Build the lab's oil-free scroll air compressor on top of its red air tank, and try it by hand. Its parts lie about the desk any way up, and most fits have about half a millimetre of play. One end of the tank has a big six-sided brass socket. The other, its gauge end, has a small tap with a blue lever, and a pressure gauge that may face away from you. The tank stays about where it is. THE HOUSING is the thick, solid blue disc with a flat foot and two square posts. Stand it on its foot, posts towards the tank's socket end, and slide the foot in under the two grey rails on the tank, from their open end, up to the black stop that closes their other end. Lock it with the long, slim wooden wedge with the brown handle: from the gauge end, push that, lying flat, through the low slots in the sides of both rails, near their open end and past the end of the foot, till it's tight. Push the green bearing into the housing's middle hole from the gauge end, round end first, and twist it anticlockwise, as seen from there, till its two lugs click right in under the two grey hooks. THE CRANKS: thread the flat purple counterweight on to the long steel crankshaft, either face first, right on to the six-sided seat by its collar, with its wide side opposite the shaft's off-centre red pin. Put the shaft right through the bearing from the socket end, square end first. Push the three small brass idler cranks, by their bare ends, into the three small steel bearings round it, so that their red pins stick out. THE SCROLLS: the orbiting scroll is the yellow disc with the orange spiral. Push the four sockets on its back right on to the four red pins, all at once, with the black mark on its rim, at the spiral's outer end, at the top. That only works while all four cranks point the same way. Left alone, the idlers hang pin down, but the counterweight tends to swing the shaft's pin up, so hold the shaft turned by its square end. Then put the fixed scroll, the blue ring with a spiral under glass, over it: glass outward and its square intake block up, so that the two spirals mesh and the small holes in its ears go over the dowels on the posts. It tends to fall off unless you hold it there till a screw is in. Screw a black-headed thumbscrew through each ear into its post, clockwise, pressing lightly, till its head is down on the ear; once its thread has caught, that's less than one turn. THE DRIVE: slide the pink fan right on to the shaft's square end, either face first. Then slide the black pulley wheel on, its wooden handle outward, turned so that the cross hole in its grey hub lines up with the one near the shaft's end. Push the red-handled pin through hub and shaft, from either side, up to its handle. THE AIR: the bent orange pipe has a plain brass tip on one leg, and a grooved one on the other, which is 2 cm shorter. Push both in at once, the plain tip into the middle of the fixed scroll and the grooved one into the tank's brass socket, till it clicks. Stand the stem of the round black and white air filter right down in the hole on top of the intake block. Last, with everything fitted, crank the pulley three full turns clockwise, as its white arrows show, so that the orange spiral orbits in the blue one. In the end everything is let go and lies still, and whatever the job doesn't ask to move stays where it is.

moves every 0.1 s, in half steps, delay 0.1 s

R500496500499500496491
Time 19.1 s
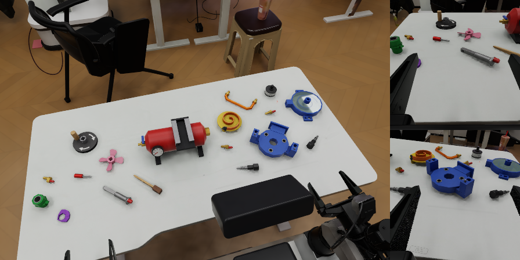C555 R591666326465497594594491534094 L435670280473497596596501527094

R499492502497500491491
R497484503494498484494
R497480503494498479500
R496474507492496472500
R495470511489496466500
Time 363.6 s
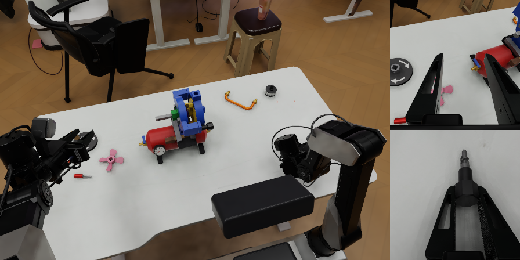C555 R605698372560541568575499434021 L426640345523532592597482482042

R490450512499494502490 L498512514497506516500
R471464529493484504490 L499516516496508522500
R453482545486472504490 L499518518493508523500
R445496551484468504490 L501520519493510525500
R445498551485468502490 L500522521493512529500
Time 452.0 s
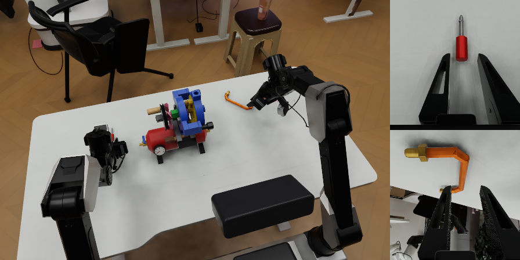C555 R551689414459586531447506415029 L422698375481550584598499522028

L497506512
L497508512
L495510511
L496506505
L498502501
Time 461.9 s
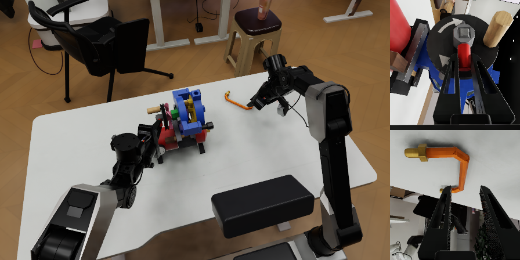C555 R551689414459586531447506415029 L472656365523521595493403524012

L501504504
L500500500
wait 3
L500498500500500500517
L500498500500500500517
L500498500500500500513
hold
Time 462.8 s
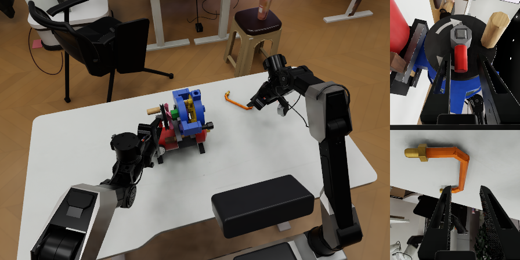C555 R551689414459586531447506415029 L472656365523521595493403524028

hold
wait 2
R492514506
R486528511
R484534512
R487530509
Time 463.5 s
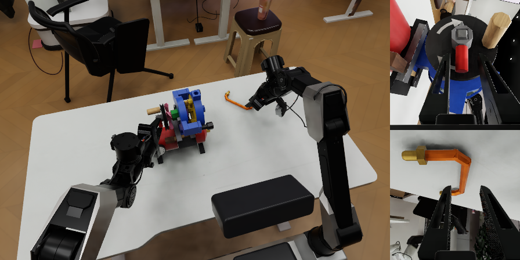C555 R549693416459586531447506415029 L472656365523522595493403524028

R491518508
R492514506
R492514506
R492512506
R492514506
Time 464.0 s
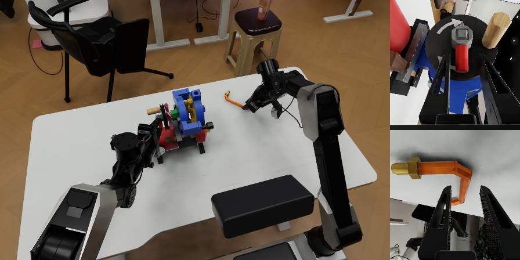C555 R547697417459586531447505415029 L472656365523522595493403524028

R494514507
R494510507
R496504505
R497500503
hold
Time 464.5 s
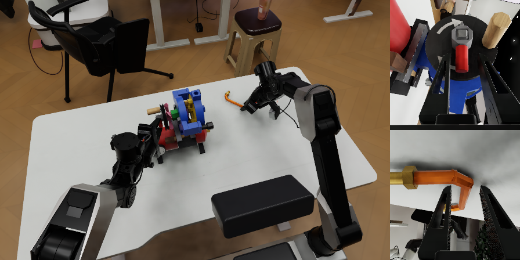C555 R546699417459586530447505415029 L472656365523522595493403524028

hold
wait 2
R499498502501500502471
R500498500501500502471
R502500499500500500484
R502500499500500500492
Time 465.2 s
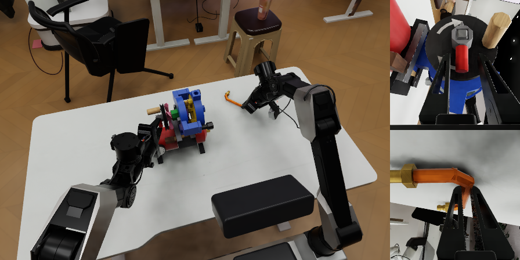C555 R546699418459586532447506415009 L472656365523522595493403524028

R501500498500500500492
R502500499500500500492
hold
hold
hold
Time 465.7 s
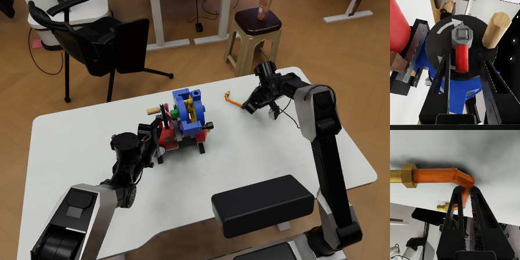C555 R546699418459586531447506415009 L472656365523522595493403524028

hold
R500490500 L497498489
R500480500 L495496475
R505464497 L487488452
R511452499502498501492 L483482437
R526452489502494501492 L458488446498488501500
R541456483504492501492 L437498460493478504500
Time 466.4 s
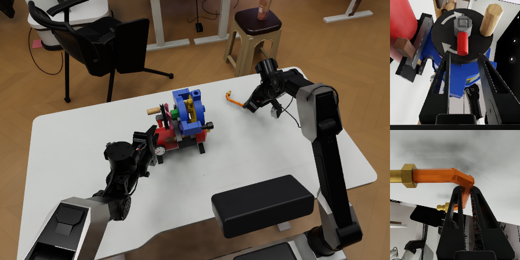C555 R548693415459587529450505414010 L468654355521522595493403524028

R541470483 L442504477490478505500
R546480472501494498492 L442504477490478505500
R551482463501490498492 L435504474490474505500
R545482469502494501492 L446500480493478504500
R545484469504496501492 L449502476492478506500
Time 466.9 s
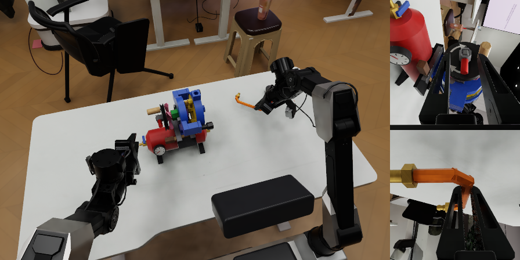C555 R559689408459587526455505411010 L454656349500532595492405532028

R545488459504492501492 L440506470489474507500
R541492462501494502492 L449502474493480504500
R539494468501496502492 L448502470491480503500
R532500468504494501492 L446506465490478505500
R529502467502494501492 L450502466492478506500
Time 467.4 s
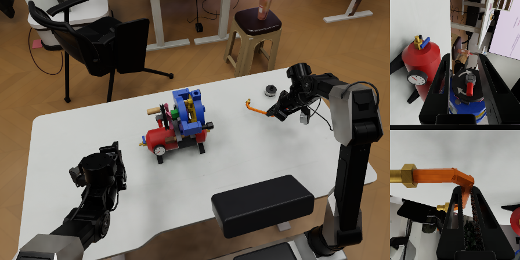C555 R568689398457587523461505408010 L441658342481540589490408539028

R521508479 L460500472494482505500
R513514491 L468502476493486504500
R508516494 L473500479495488503500
R506512495502498501492 L478500483498490501500
R503504497 L484498489499494502500
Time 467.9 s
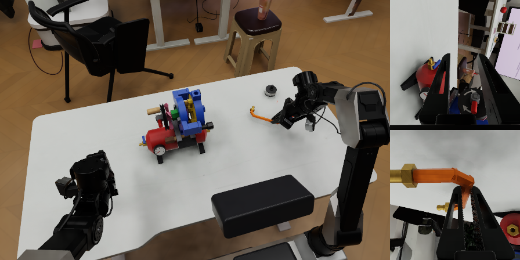C555 R571693395456587522463505407010 L433659337469544585489410542028

R501504502 L488498490498494501500
R501506504 L489500488498494501500
R501508504 L489500488498494501500
R501510504 L486498490499494502500
R501512504 L486498490498494501500
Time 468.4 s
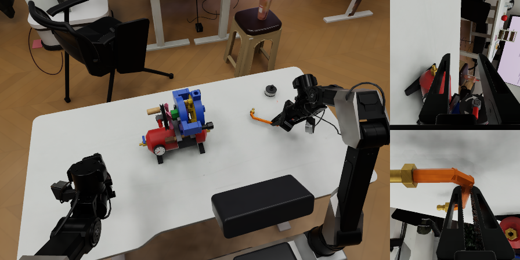C555 R571695394456587523463506407010 L430659334464545582488411544028

R501506504 L492498493
R501502504 L497498497
R500498506 L498496499
R501498504 L498496499
R501496504 L498496499
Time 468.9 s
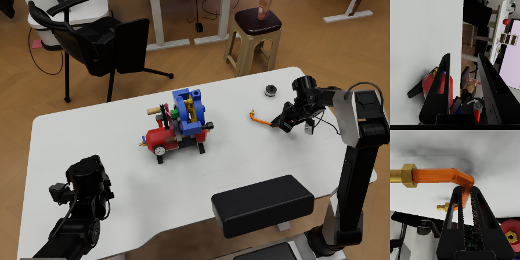C555 R571697394456587522463505407010 L429659333463546581488411545028

R500496506
R499498504
hold
hold
hold
hold
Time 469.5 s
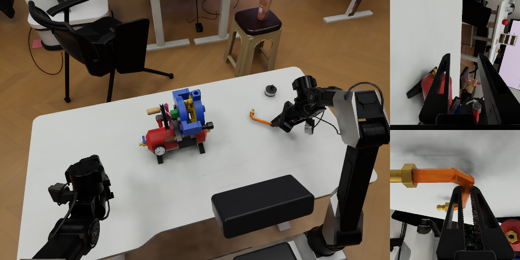C555 R571697394456587523463506407010 L429659333463546581488411545028

R500506500
R500512500
R501514498
R501514496
R501512496
R501510498
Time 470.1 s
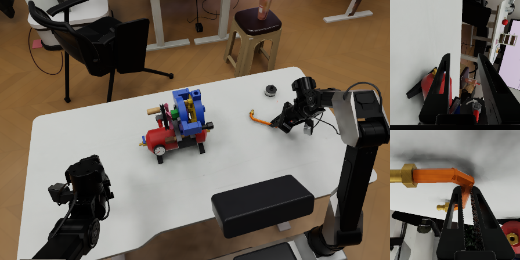C555 R571698395456586524463507407010 L429659333463546581488411545028

R501508498
R501506498
R501506496
R501506496
R501504496
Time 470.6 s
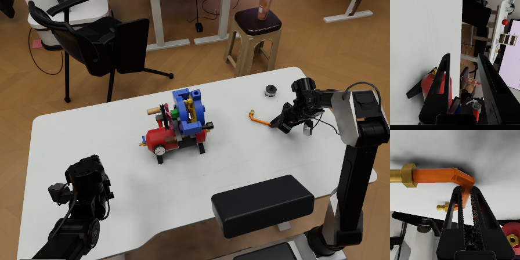C555 R571699395455586524463507407010 L429659333463546581488411545028

R501504496
R501504496
R503504497
R501504496
R501504496
R501502496
R500500500
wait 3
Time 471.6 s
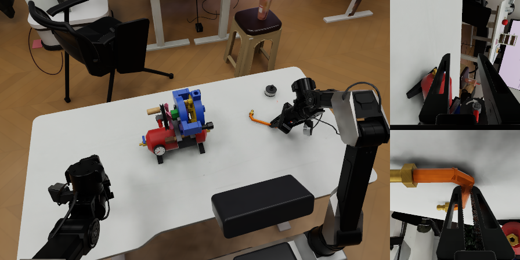C555 R571699395455586524463507407010 L429659333463546581488411545028

R500500500500500500520
R500500500500500500520
R500500500502500501516
hold
hold
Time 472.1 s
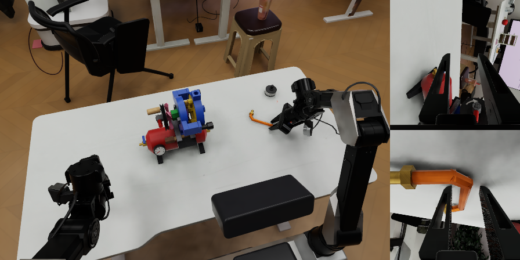C555 R571699395455586523463506407028 L429659333463546581488411545028

hold
hold
R504488499
R509478497
R519460491
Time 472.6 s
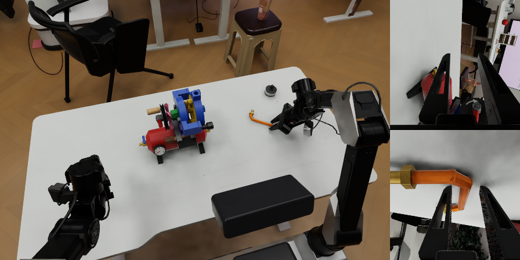C555 R571699394455586523463506407028 L429659333463546581488411545028

R526446491
R507444504498502491500
R484450518492502483500
R459460525492500479500
R453474519492498479500
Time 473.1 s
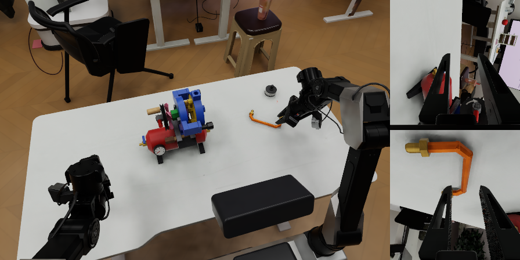C555 R574688394463591521462506408028 L429659333463546581488411545028

R463484512494498486500
R469490507497498489500
R474494505497500489500
R474496503497500489500
R480498503498498493500
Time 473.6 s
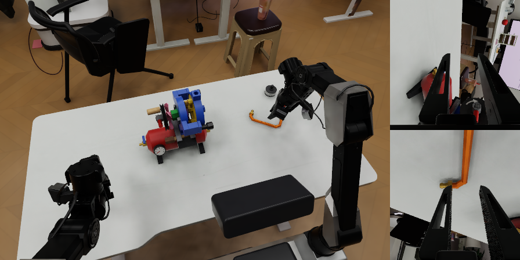C555 R566685396477596516463506407028 L429659333463546581488411545028

R489506501
R495512503
R495514503
R495516503
R496518501
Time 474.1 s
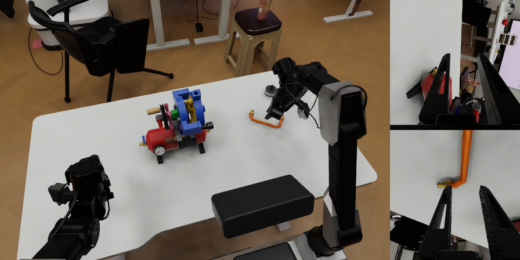C555 R565687397477596516463507407028 L429659333463546581488411545028

R496512501
R496506499
hold
hold
hold
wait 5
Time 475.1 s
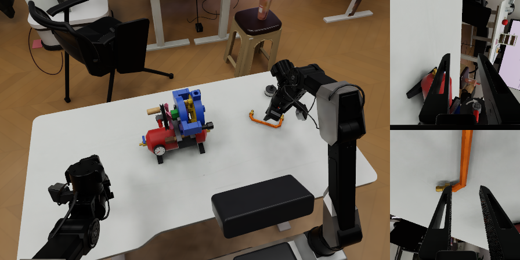C555 R564689397477596515463506407028 L429659333463546581488411545028

R495516503
R492530506
R493536504500500500500
R494534500
R496522499
R496518499
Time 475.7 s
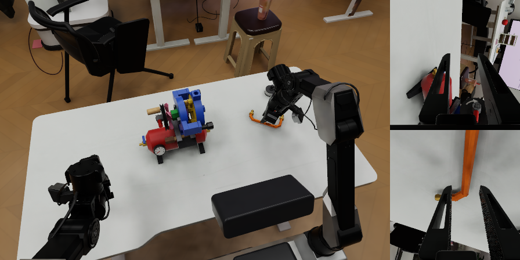C555 R562695398477596516463507407028 L429659333463546581488411545028

R498516501
R498518501
R498518501499500502500
R496518501
R498512499
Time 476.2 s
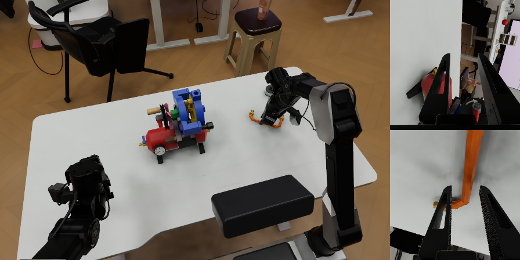C555 R562698399477596517463508407028 L429659333463546581488411545028

R498506499
hold
hold
hold
R498502499500500500472
R498502499500500500472
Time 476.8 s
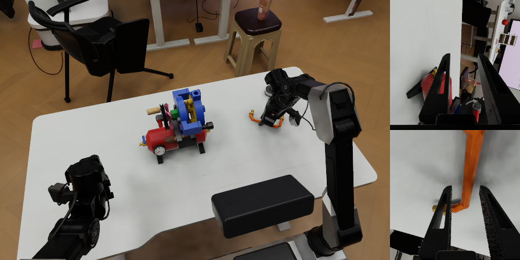C555 R562699399477596517463507407016 L429659333463546581488411545028

R500502500500500500484
R500502500500500500492
R500502500500500500492
R500500500500500500492
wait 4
R500486500
R500474500
R497458503504494499492
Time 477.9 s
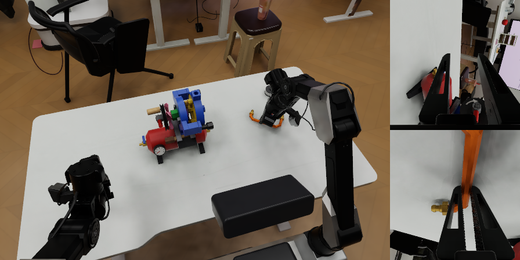C555 R562699398477596516463507407010 L429659333463546581488411545028

R493450508511490497492
R488460513518480495492
R481474515523472492492
R478488517526470489492
R479492515524470488492
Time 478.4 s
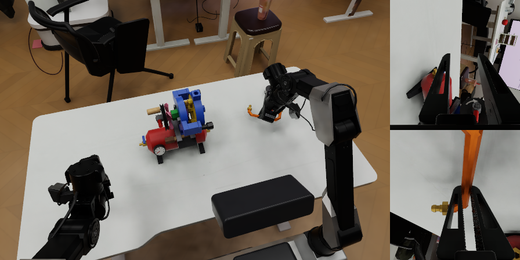C555 R559693401479595524481520404010 L429659333463546581488411545028

R478494512524470488492
R479492515524470488492
R478492512524470488492
R478492512526470489492
R476490510527472487492
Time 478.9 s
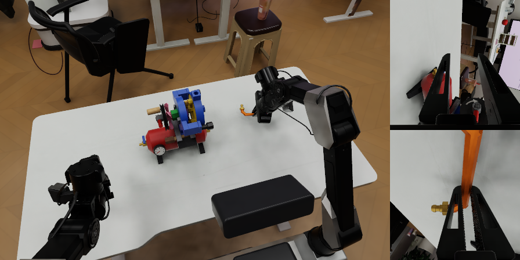C555 R553693404480591537510539409010 L429659333463546581488411545028

R477490508525472487492
R475488507525472487492
R477490508525472487492
R475488505525472485492
R475488505525472485492
